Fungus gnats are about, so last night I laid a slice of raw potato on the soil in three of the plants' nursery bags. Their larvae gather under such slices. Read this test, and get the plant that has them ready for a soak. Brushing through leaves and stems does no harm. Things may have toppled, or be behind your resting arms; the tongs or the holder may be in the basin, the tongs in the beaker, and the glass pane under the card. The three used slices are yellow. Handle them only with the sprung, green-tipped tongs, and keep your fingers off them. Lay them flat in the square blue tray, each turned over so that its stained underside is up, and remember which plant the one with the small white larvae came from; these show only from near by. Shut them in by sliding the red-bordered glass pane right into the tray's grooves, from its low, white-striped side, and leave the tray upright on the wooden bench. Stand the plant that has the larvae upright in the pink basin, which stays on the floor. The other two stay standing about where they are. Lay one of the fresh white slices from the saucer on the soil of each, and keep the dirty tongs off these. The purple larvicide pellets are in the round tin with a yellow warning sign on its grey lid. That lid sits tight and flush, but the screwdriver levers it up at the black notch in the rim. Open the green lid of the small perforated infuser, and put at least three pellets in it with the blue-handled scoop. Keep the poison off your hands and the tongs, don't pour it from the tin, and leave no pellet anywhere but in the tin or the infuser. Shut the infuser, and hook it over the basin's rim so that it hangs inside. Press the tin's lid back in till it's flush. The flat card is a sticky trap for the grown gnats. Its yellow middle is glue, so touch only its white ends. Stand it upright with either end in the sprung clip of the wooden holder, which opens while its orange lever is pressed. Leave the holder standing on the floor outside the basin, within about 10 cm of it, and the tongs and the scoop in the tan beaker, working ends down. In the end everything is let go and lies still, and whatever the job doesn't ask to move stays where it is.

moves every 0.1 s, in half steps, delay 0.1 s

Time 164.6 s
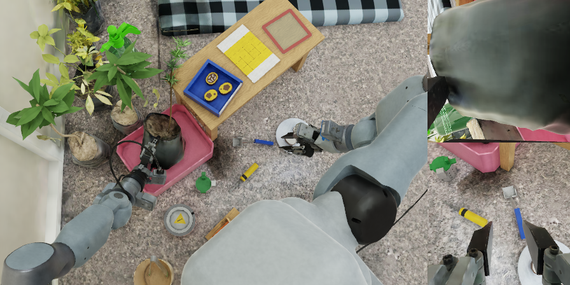C575 R553814332438577515524501597032e620669334 L457836336531556577479583448102e410718234

L492504481
L492504481
L495504481
L494504482500502500500
L493504484
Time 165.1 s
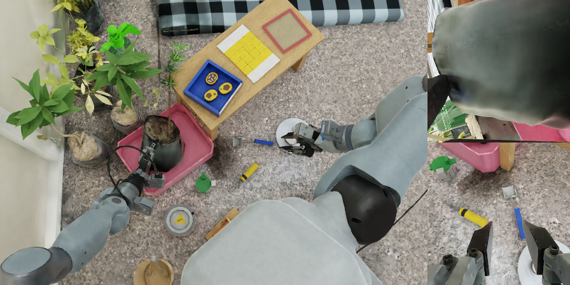C575 R553814332438577515524501597032e620669334 L456836333532555577479584449102e409718232

L493504484
L491504482500498500500e495504481
L493502484e495504481
L493502486
L495500488
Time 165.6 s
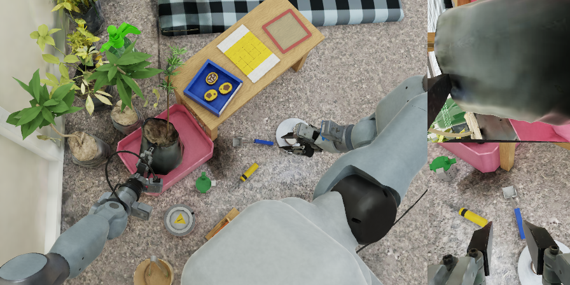C575 R553814332438577515524501597032e620669334 L455836331532554578479584450102e408718229

L495500488
L495500488
L493500489
L493500489
L495500488
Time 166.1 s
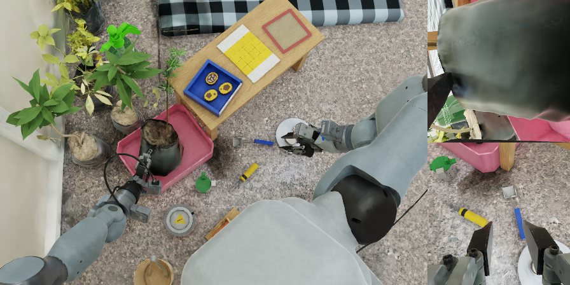C575 R553814332438577515524501597032e620669334 L454835329532554578480584450102e407717228

L495498488
L495498488
L495498488
L493500486496500502500
L493500486
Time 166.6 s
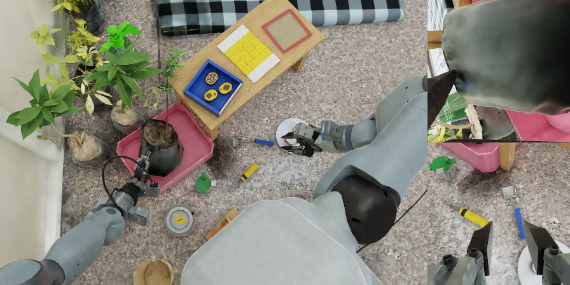C575 R553814332438577515524501597032e620669334 L453834327532554578479584450102e406716226

L495498488
L496500489
L496502492
L498504496
L498504496
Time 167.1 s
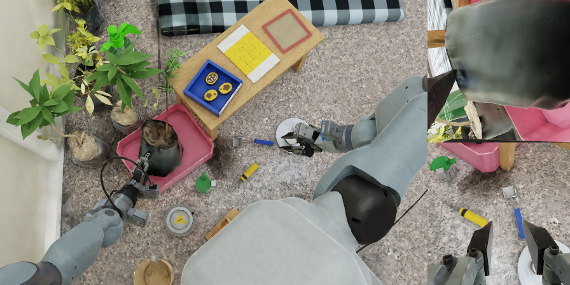C575 R553814332438577515524501597032e620669334 L453834325532555577479583449102e405715225

L498504496
L498504496
L498504496
L498502496
hold
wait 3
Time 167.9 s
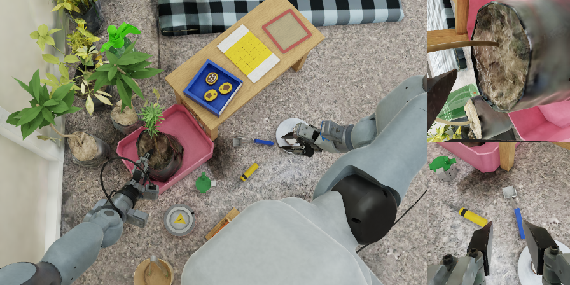C575 R553814332438577515524501597032e620669334 L452834325532556577479583449102e404714225

hold
L498494493499500502460
L495488488499500502460
L491472477498500499460
L489456473500500497460
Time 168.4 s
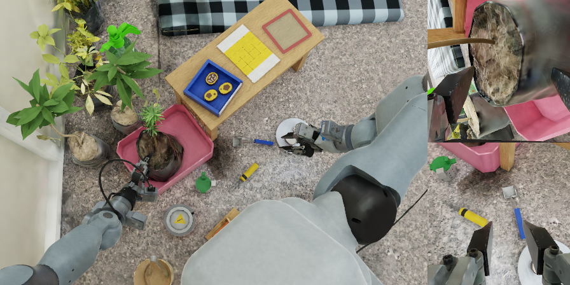C575 R553814332438577515524501597032e620669334 L451832323531557576479582448067e403713223

L489458475495492493466
L491468477490486490479
L497474487487480484492
L494478498485474480500
L496482502484474479500
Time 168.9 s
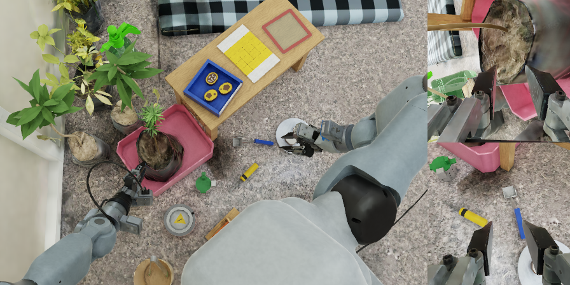C575 R553814332438577515524501597032e620669334 L448825318527560576493580440028e399706216

L496484502485474480500
L493484502487472481500e498506467
L496486499485470480500e498510467
L498490499487470479500
L500490500488472480500
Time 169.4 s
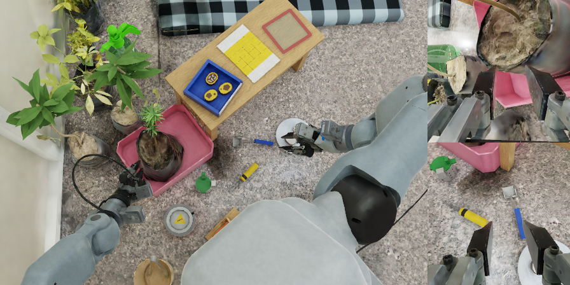C575 R553814332438577515524501597032e620669334 L445822317518566573523569432028e398706209

L497494497487470481500
L496494499488470483500
L498494499490470481500
L497496497490470481500
L496498499490468481500
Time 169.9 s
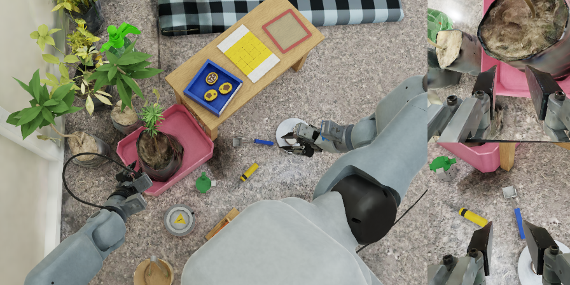C575 R553814332438577515524501597032e620669334 L443821317510571569552556435028e399708206

L494498501491468482500e509526479
L494500501493468484500e511530480
L496502499494466482500
L497502500494466482500
L497504500494468482500
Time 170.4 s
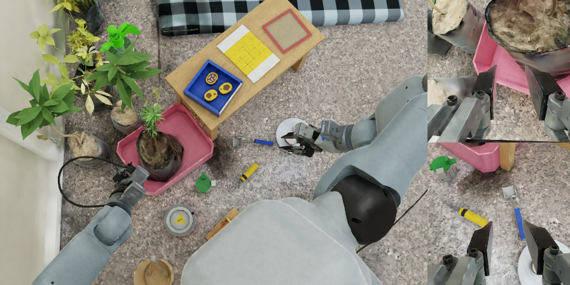C575 R553814332438577515524501597032e620669334 L441821316500576565577542451028e401714202

L496506502496468483500
L496508502494466485500
L497510500494466485500
L497510500497466485500
L494514498497466485500e512522507
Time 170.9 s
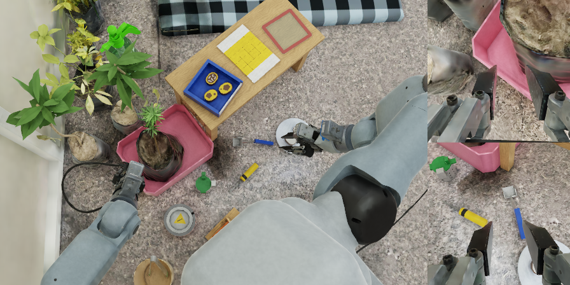C575 R553814332438577515524501597032e620669334 L439823316491580560594527478028e404722201

L493518499496464486500e511520515
L490516502499464489500
L494518501500466487500
L493522496499464486500
L490522500499464489500
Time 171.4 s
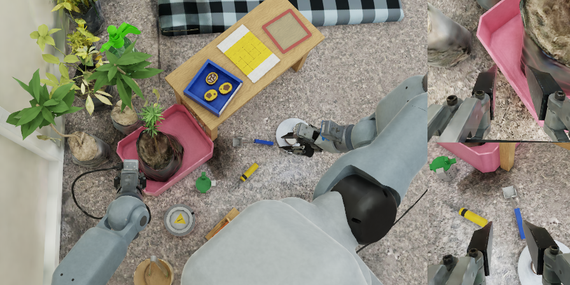C575 R553814332438577515524501597032e620669334 L437827315483582555599516506028e408728202

L492522501499464489500e520528514
L493526499500464487500e521528512
L490526500503464490500
L491526498502464491500
L497520497499478494500
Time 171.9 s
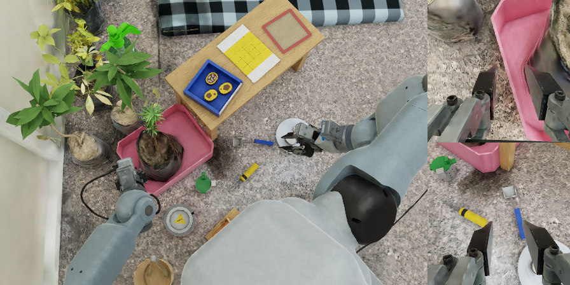C575 R553814332438577515524501597032e620669334 L434833315474584548591506540028e414736204

L497514500501484496500
L493516496501482496500
L497518497501480493500
L497516497501482496500
L496514499501484496500
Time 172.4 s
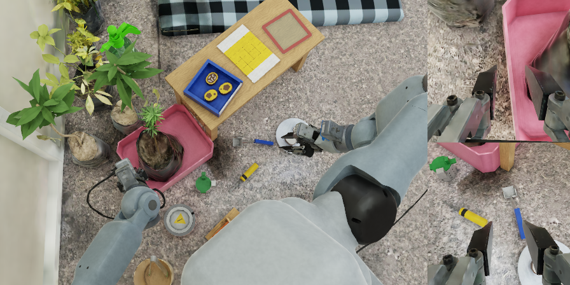C575 R553814332438577515524501597032e620669334 L434836315471584545585502552028e418740205

L498516499501486496500
L497510500501492498500
L500506497
hold
hold
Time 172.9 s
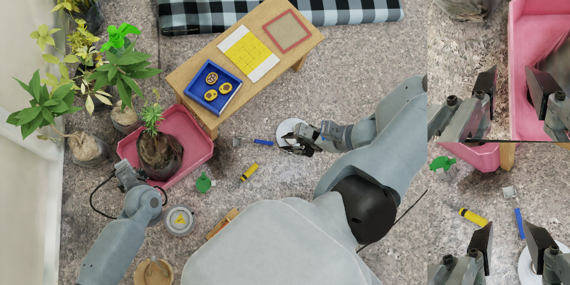C575 R553814332438577515524501597032e620669334 L433838314469585543582500558028e420742205

hold
L500508500
L502514501
L504526501498498499500
L507530501
L504528498
L501522498
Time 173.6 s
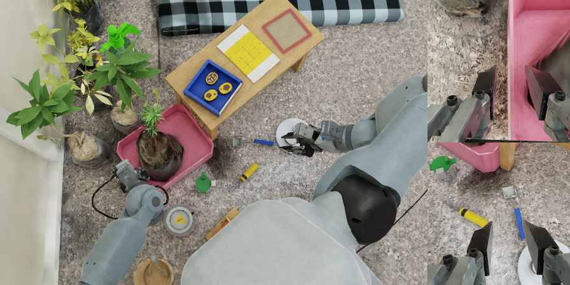C575 R553814332438577515524501597032e620669334 L433842315469585543581500559028e421743207

L501520498
L503518500
L501518498
L503512500
L503512500
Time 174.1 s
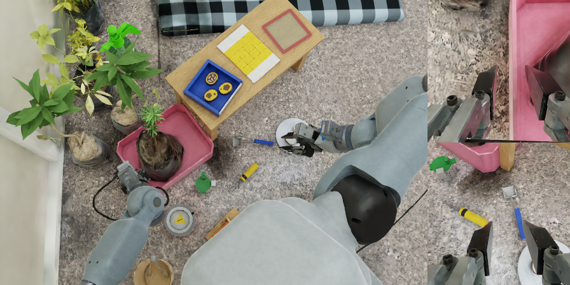C575 R553814332438577515524501597032e620669334 L433846314469585542581501559028e423744207

L504512501
L503510500
L503504500
hold
hold
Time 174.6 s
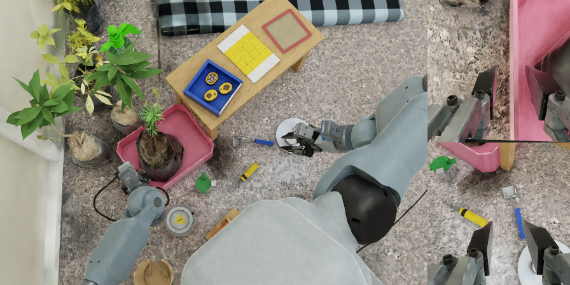C575 R553814332438577515524501597032e620669334 L433848314469585542581501559028e423745208

L502502501500498500472
L502502501500498500472
L501502498500500500482
hold
hold
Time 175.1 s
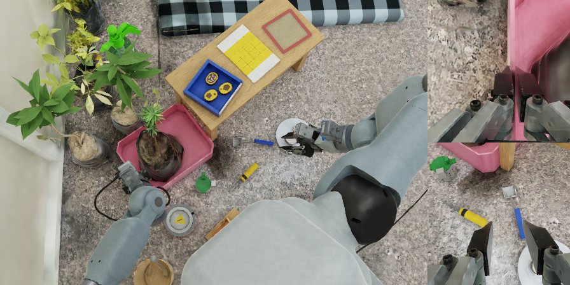C575 R553814332438577515524501597032e620669334 L434848315469585543581500559004e423745208

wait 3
L497500497
L495500496
L490500490
L486500486
L481500482500498500496
L480500481
L478500479499496502496
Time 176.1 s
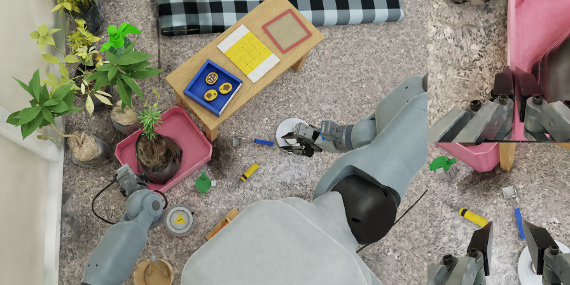C575 R553814332438577515524501597032e620669334 L432848312469585543581500559004e422744205

L478500479
L477500481
L474500478500496500496
L475500480
L477500481
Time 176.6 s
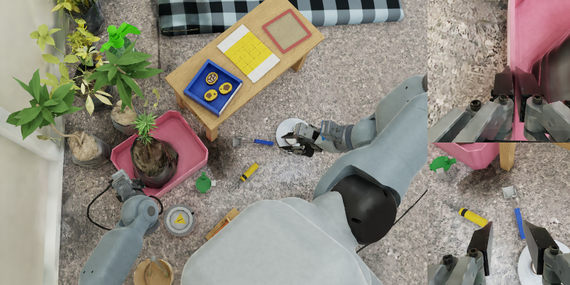C575 R553814332438577515524501597032e620669334 L429848308469585543580500560004e421743202

L482500488
L482500488499496502496
L482500488
L480500486
L482500488
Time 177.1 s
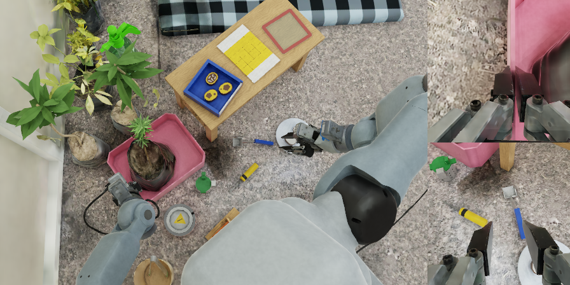C575 R553814332438577515524501597032e620669334 L427848306468585542580500561004e420742200

L483500489
L485500493
L488500495e505504491
L490500497e505504494
L490500497
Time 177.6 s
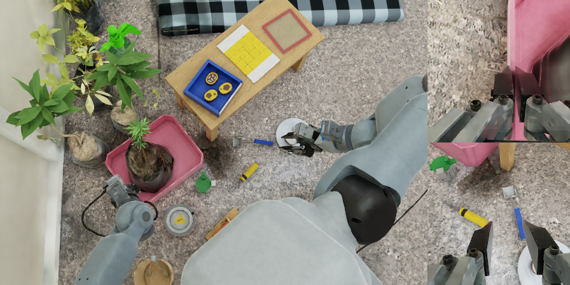C575 R553814332438577515524501597032e620669334 L426848304468585542579500561004e420742198

L490500497
L490500497
L490500497
L491500498
R501490514500500500528 L491500498500498500520
R500482528500502500528 L491500498500498500520
R499470548501502498520 L491500498499498502517
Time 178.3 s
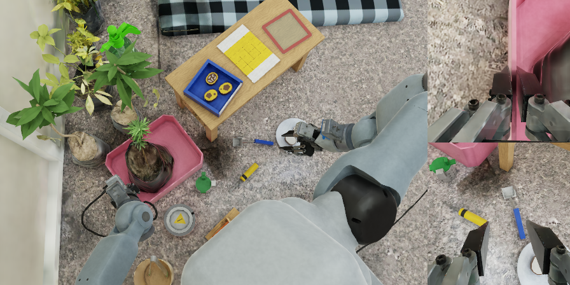C575 R553813334438577515525501597047e618667335 L425848304468585542579500561012e420742198

R497464557500502497506 L503498503500500500505
R496464559 L505498504
R494464560498502499500e486458499 L507492504
R498466566498506496500e491458492 L507484504
R498464571500506497500 L507480501
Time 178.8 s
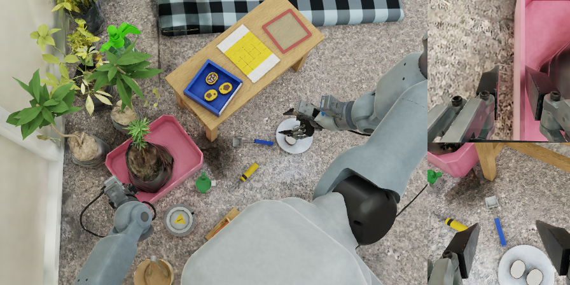C575 R552805347440579515528502596059e612657338 L424847303467585541578501562023e419741197

R497466570500506497500 L506468499
R500470572498508496500 L507456498
R496468574498506496500 L508448499
R495468576498508493500 L508450491503504500500
R495470579498510493500e498478490 L507454482503506500500
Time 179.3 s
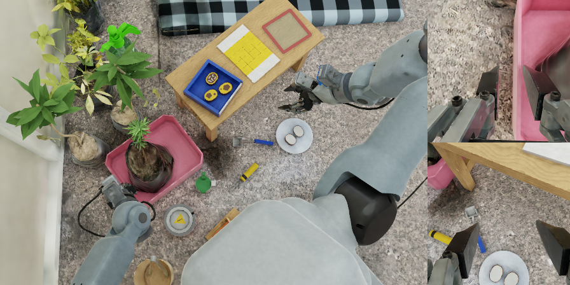C575 R552797365445582517536504593059e608648337 L424838302467585541579500562023e417738193

R492470579498510496500e503484490 L505458475503506500500
R494478557500508497500 L507468485e496488471
R495482556498508496500 L504470473503510500500e493480455
R496482564497512495500 L501470454504514501500
R497478583498512493500 L497468441504516501500
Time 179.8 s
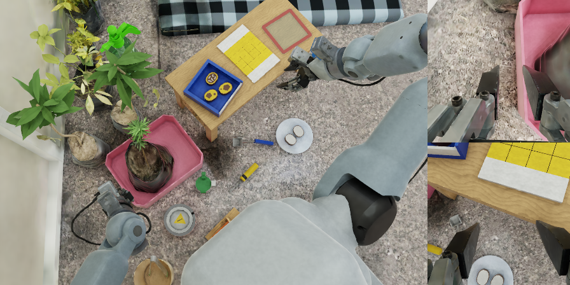C575 R552792381451585519544506589059e607645336 L423829294469583546583500556023e413731184

R495484556498508496500 L509476461504512498500
R497488557498510496500 L507476459504512498500
R499492564495514493500 L507470451506514499500
R495486581496516492500 L499468435504516501500
R494490555499510494500 L509480458501512498500
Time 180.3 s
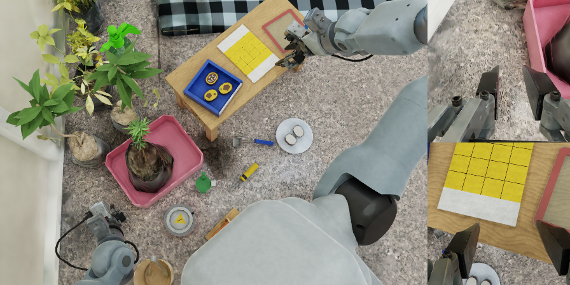C575 R551790394457588520553506584060e606646337 L421823283474581552588498548023e410720170

R495494553499512494500 L506480458503510500500
R499498564496518492500e493520515 L507470451504514501500
R495492581496520492500e485524519 L500470430503516503500
R494494555498512496500 L506480458503512500500
R498500553499512494500 L506480455503512500500
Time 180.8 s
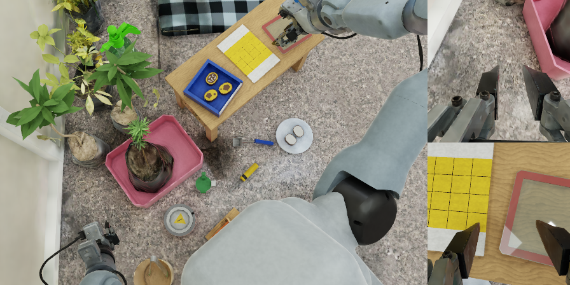C575 R550788409465591522564505576060e602649341 L420817271478579557593499538023e409705158

R500504560496518492500 L504470449507514501500
R497500576498520490500 L499470429504514501500
R497502573498520490500 L505470431504516501500
R499506567498520490500 L502468434506516502500
R499508564499518492500 L501470433504516501500
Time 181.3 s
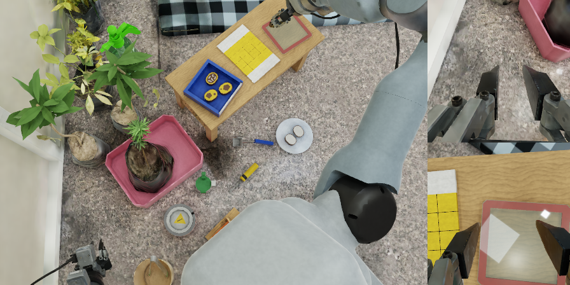C575 R550789425477594524577503563060e593653347 L418808256485575564597499524023e412686148

R498506540501510493500 L504484457503510500500
R501504524501506496500 L502486463502508501500
R500504516500506497500 L505482463504510501500
R502502517 L498482455502508501500
R499502514500504497500e468498507 L502488463502508501500
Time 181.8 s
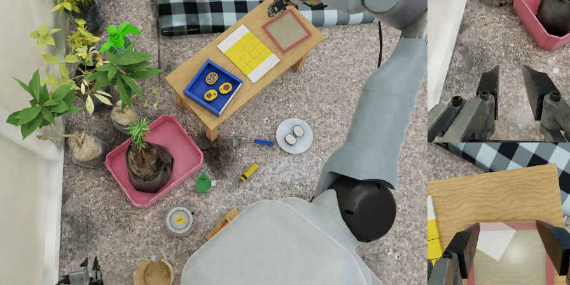C575 R550790432482595526582500558060e586656350 L418803247489573568599500516023e415674144

R498502512e467496509 L502490473502506501500
R501502508 L502496478
R505502504 L502496481501504498500
R504502501 L503496484
L500496482500504500500
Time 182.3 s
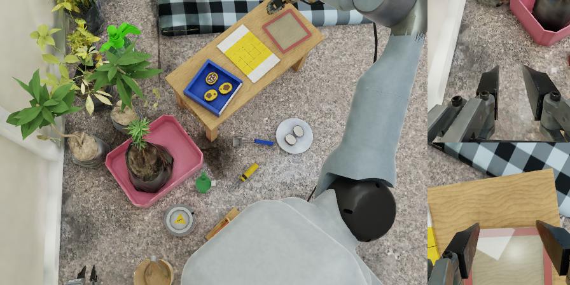C575 R550791434483595526582499557060e581655352 L417800241492571570599500512023e417668143

Re480494502 L503494484e496484507
Re477492502 L503496484502504501500e496484507
L503498490
L502502491
L503500497
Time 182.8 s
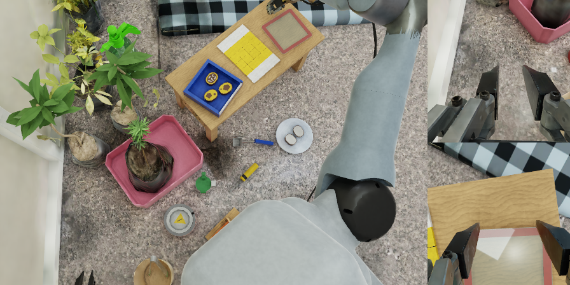C575 R550791434483595526582499557060e579655352 L417799238492570571600501510023e417665144

L504502498
L504502498
L504502498
L504502498
hold
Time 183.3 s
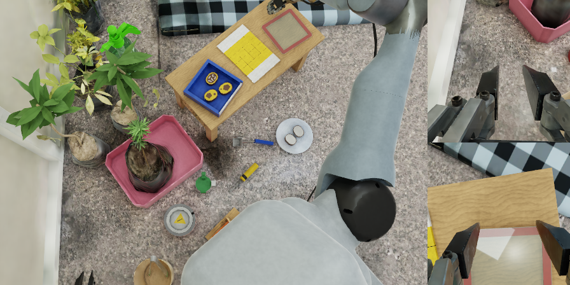C575 R550791434484595526582499557060e579655352 L417799238493570571600501510023e417665144

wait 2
R499506502
R497512500
R497514500
R496514502
R496514502
R497514500
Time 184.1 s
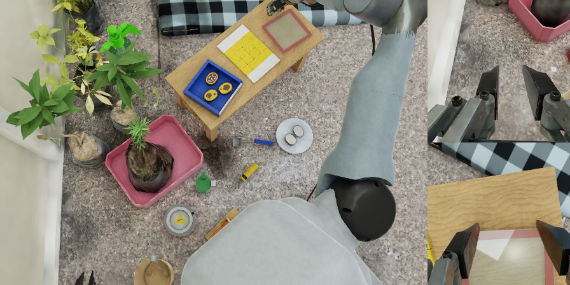C575 R550794434484595526583499556060e577657353 L417799238493571571600500510023e417665144

R497514500
R496514502e481508505
R494514501e479508506
R502516501
R503512500
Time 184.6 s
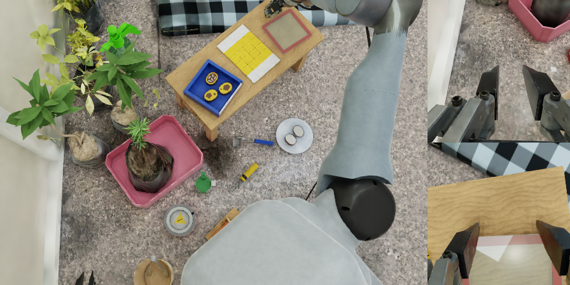C575 R549798434483595526582499557060e575659354 L417799238493571571600500510023e417665144

R500508500
R496506502
R497508500
R498508499
R497508500
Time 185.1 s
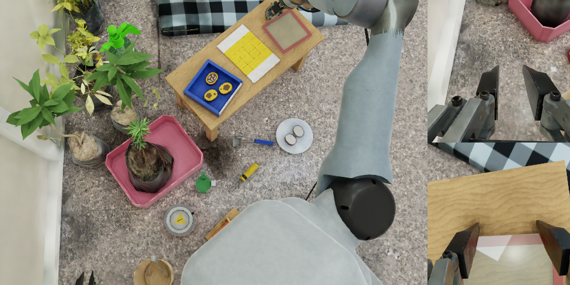C575 R550799434484595526583499556060e574660354 L417799238493571571600500510023e417665144

R497510500
R500500500
R500500500
R498504499
hold
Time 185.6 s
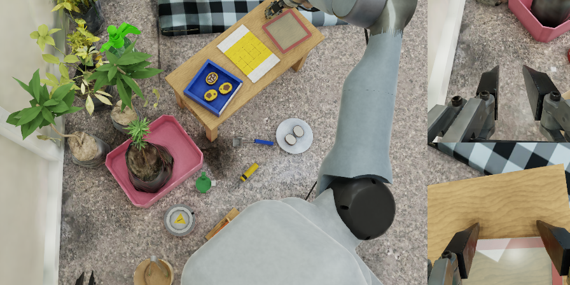C575 R550799435483595526583499556060e574661354 L417799238493571571600500510023e417665144

hold
R499502494
R499502492
R504504480
R513504469499498502500
R523504459
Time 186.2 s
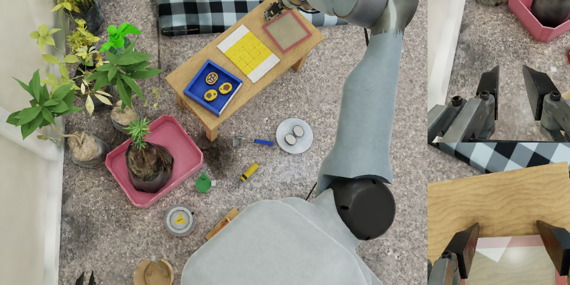C575 R549800434483595526582499557060e575660354 L417799238493571571600500510023e417665144

R530504457
R528504456
R528504456
R528504456
R530504454
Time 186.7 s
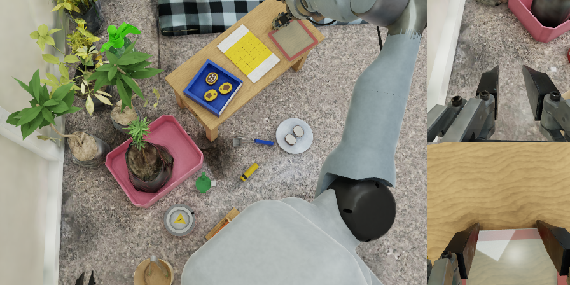C575 R555800425482595526582499557060e581655352 L417799238493571571600500510023e417665144

R526500462
R521496468e533488485
R511474483499502502500e534478481
R502454491499504504500
R500436497507512511500
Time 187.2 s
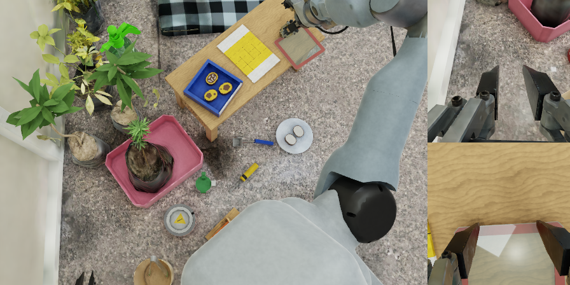C575 R560795419482595526583500556060e590650347 L417799238493571571600500510023e417665144

R502434494510520516500
R506438484511524522500
R504438483511524525500
R504442480510526526500
R505446481510526526500e560478446
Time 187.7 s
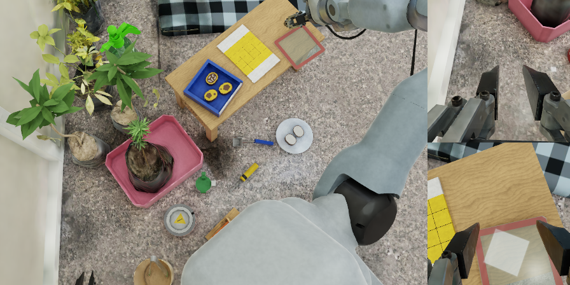C575 R561781418473589538591510541060e602642337 L417799238493571571600500510023e417665144

R507450479510524526500e553480448
R507452479508524528500
R505456478507524529500
R507456479507522529500
R509460479507520529500
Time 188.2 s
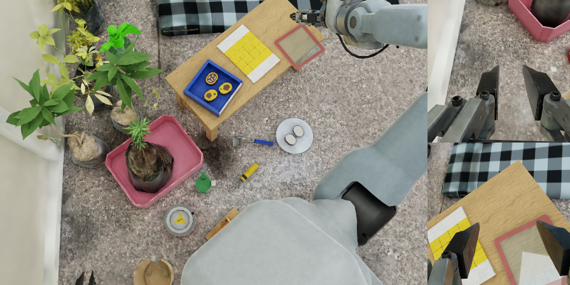C575 R563767414462575554593532520060e614637325 L417799238493571571600500510023e417665144

R509462479507520529500
R509468479507520529500
R507470479506518531500e541510459
R509474479503518531500e547518458
R507474479503518534500
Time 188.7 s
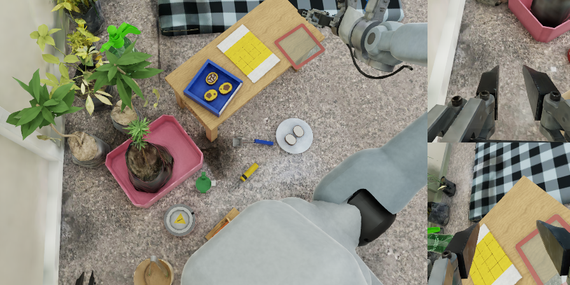C575 R566758410455561565584554507060e621636317 L417799238493571571600500510023e417665144

R507478479506516534500
R508486478503516534500
R509494476502514535500e544540472
R511496478505512535500e548548470
R508502478504512537500
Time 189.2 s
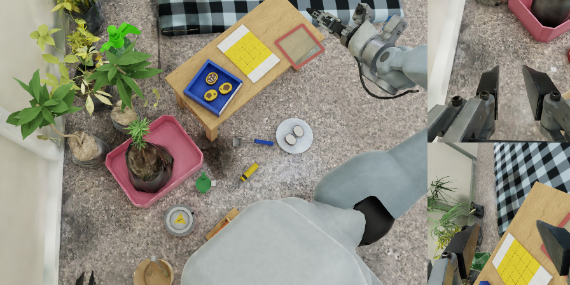C575 R569753406449544573566575501060e628642311 L417799238493571571600500510023e417665144

R512508479502512535500
R515520479502510535500
R516528477502510538500e549592468
R516542477502510538500e545608470
R515552476504508539500
